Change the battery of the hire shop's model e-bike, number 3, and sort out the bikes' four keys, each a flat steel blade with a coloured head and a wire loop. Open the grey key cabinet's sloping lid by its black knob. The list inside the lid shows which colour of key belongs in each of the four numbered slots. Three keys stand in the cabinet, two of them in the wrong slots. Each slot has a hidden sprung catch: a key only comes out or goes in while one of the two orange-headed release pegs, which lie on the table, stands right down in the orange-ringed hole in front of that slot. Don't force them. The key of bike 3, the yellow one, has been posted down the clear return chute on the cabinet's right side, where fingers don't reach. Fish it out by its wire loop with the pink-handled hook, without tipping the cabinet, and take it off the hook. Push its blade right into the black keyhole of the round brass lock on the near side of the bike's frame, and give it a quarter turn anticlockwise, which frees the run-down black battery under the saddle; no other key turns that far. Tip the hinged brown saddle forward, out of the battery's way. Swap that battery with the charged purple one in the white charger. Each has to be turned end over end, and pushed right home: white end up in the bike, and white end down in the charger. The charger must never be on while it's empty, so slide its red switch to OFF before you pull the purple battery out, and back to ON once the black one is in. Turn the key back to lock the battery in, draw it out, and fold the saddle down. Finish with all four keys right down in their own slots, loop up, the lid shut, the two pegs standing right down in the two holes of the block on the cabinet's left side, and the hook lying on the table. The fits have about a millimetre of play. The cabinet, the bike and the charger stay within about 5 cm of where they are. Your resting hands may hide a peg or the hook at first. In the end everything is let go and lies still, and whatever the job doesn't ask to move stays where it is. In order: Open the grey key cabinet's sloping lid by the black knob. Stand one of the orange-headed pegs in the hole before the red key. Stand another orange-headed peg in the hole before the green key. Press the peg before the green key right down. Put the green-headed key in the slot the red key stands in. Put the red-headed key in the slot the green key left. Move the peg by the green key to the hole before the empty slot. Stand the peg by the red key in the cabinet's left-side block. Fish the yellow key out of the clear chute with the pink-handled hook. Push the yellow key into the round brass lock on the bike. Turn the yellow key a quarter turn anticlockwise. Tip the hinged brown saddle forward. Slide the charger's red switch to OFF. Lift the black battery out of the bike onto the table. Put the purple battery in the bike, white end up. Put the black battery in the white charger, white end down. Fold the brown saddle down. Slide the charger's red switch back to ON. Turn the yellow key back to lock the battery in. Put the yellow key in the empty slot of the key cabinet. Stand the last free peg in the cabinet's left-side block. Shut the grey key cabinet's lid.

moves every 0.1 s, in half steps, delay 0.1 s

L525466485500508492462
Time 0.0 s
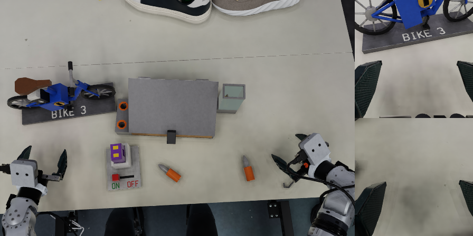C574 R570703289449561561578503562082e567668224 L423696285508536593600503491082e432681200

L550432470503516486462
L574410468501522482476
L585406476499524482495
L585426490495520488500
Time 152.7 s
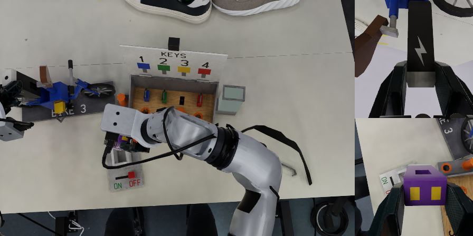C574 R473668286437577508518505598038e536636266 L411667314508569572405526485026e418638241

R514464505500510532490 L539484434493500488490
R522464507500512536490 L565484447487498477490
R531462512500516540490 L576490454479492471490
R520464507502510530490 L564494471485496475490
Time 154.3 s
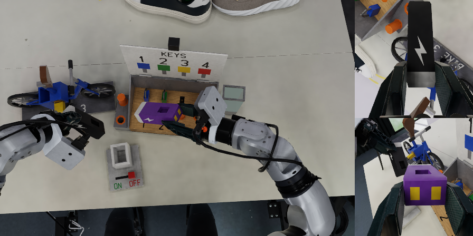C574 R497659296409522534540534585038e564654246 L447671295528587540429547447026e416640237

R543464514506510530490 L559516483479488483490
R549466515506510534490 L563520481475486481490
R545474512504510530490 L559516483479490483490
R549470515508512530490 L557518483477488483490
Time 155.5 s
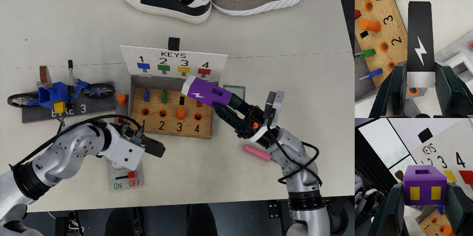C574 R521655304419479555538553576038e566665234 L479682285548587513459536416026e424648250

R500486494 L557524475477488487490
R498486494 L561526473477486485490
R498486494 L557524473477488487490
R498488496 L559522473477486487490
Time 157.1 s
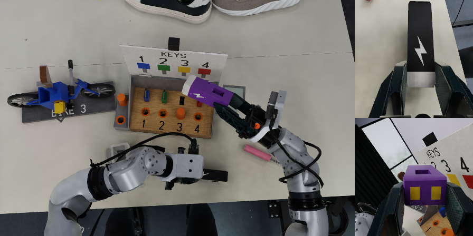C574 R521653303419477554537551578038e565666235 L515699269569572493492499400026e447670255

L506512494
L508512494
L508512496
L508514496
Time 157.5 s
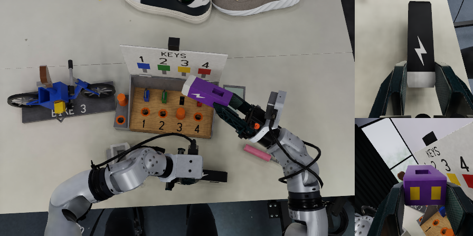C574 R521653303419477554537551578038e565666235 L515702269569572493492498400026e447671254

L508508494
L506502494
L504500494
L504500494
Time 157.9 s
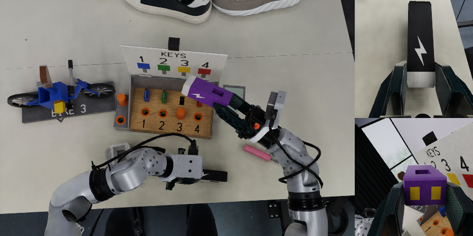C574 R521653303419477554537551578038e565666235 L515703269570572493491499400026e447672253

L504500494
L504500494
L504500494
L502500494
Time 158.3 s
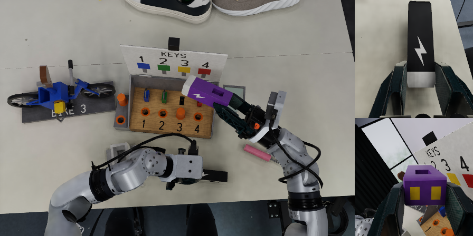C574 R521653303419477554537551578038e565666235 L515703269570571493491499400026e447672253

L502500496
hold
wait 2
L500500498500500500523
L500500498500500500523
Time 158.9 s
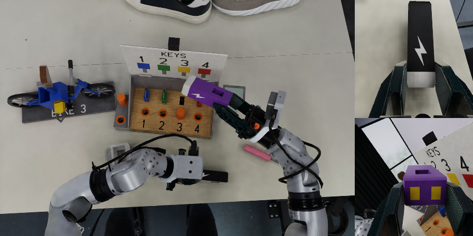C574 R521653303419477554537551578038e565666235 L515703269570571493491499400027e447672253

L500500500500500500518
hold
hold
hold
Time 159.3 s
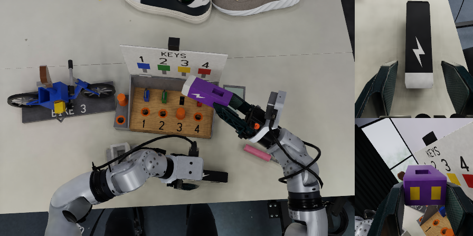C574 R521653303419477554537551578038e565666235 L515703269570571493491499400047e446671253

hold
L474466509504500500500
L445432513508500498500
L449414523520504497500
L471418529530508494500
L488424535538510494500
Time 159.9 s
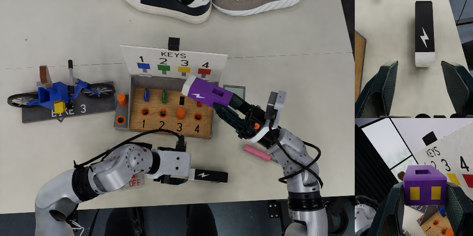C574 R521653303419477554537551578038e565666235 L508694272570572498490507401047e440667254

L488426539540510494500
L488426541544508494500
L486426543544508494500
L488424541544506494500
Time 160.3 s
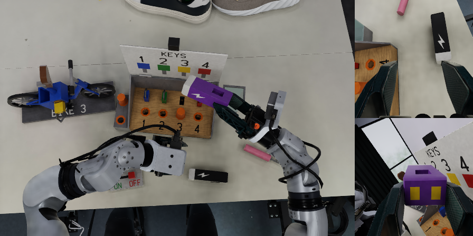C574 R521653303419477554537551578038e565666235 L506682278572569510484530406047e437660256

L488422541544506496500
L488424541544506496500
L486424543544506496500
L490424544544506494500
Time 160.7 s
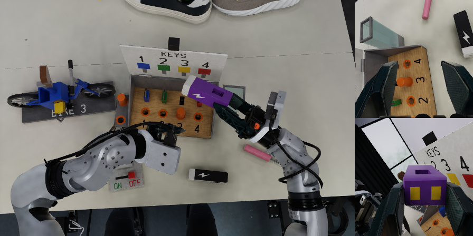C574 R521653303419477554537551578038e565666235 L504669285574563523480553418047e434654257

L488424547544504494500
L491428552544504496500
L493430558546502496500
L497436568546500496500
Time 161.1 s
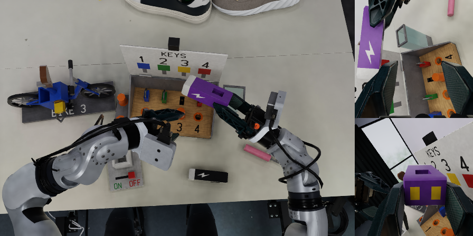C574 R521653303419477554537551578038e565666235 L503658292577554534478573435047e433650257

L500442576546500496500
L499464554530500500500
L497484528514498501500
L495494512
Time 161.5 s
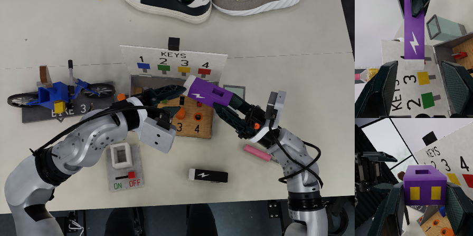C574 R521653303419477554537551578038e565666235 L504650302578544544478585453047e434648258

L496492508
L496492506
L496492506
L496494506
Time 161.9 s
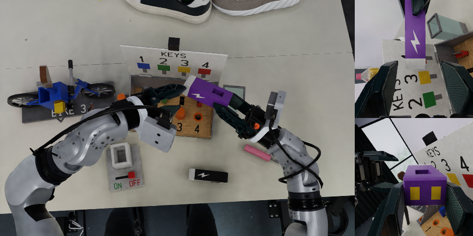C574 R521653303419477554537551578038e565666235 L504650302578544545478586454047e434648258

L496496506
L498496504
hold
hold
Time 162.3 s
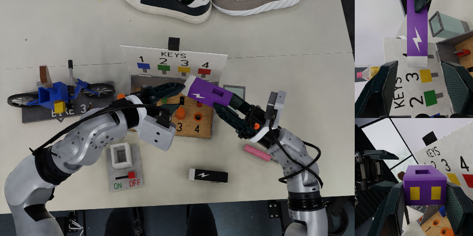C574 R521653303419477554537551578038e565666235 L503650303578544546479586454047e434648258

hold
hold
L514508509500502498500
L529518519
L539526526500504498500
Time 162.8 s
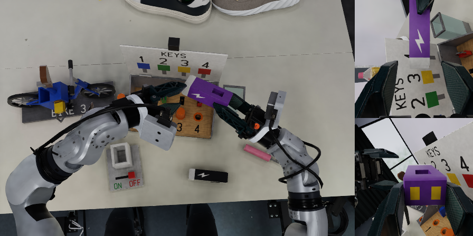C574 R521653303419477554537551578038e565666235 L505650304578542546480587454047e435648259

L541530528
L523520519
L510512508
L502506500500502500460
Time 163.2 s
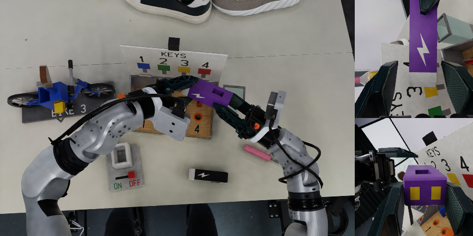C574 R521653303419477554537551578038e565666235 L510653308579542545481587454047e441650261

L504504498500504500460
L504504496500504500467
L502502498498502500475
L502502496498502500475
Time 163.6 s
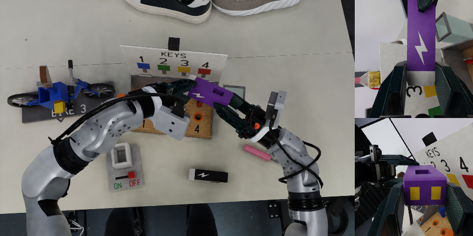C574 R521653304419477554537551578038e565666235 L510654308579542545480587454026e441650261

L502502498500500500475
R500500500498500500523
R500500500498500500523
R500498500500500500519
hold
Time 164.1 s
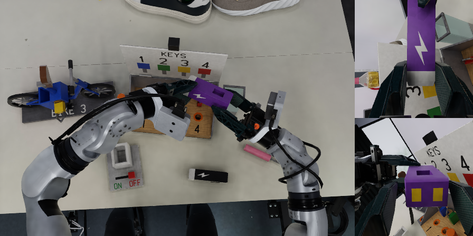C574 R521653303419477554536552577057e565666234 L510654308579542544480586454026e441650261

hold
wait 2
R516504491
R533508480
R542518466502498494500 L470502498504502508490
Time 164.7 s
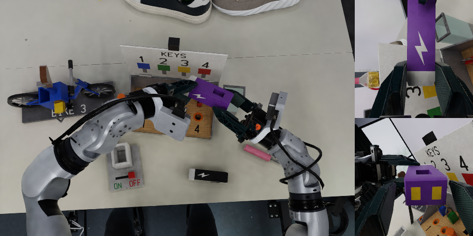C574 R522654302419477554537552577059e566666233 L510654308579542544480587454026e440650261

R540526460505494490500 L440504495507502516490
R540530458505492486500 L424506490511504521490
R528536463507490480500 L425504486511504521490
R516538469509488476500 L423504488511504523490
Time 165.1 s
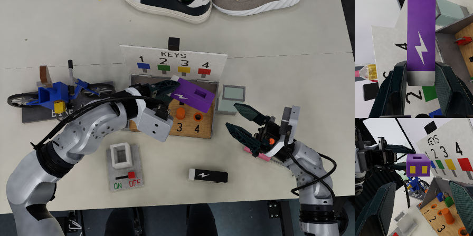C574 R529658295416481550536548580059e568664228 L500655308575547547472586457026e434648258

R505542472507488474500 L425504488511504523490
R504550470505488472500 L425506486511504523490
R504552468505486472500 L423506486513504523490
R504550468505486472500 L421506488513502523490
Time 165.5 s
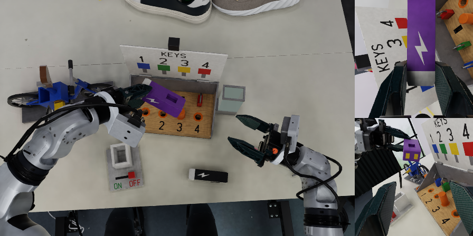C574 R530664290410490542536538585059e569663226 L485656306568554549460584463026e426646251

R506552468505486472489 L423506486513502525490
R506552466505486472489 L419506488513500525490
R508552466505486472493 L417506488513500525490
R508552466505486472500 L417506488511500525490
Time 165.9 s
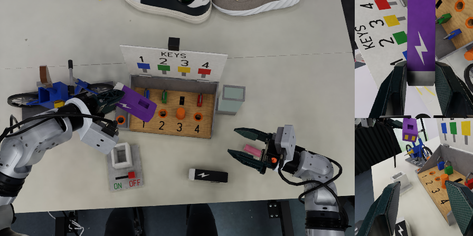C574 R531671284406502534533528590050e570662224 L471658304560560554447580470026e419644244

R510552464503488472500 L416506490513500525490e480492463
R510552464503488472500 L416506490513500525490e484494463
R510554464505486472500 L416504490513498527490
R510554464507484472500 L412498490513496527490
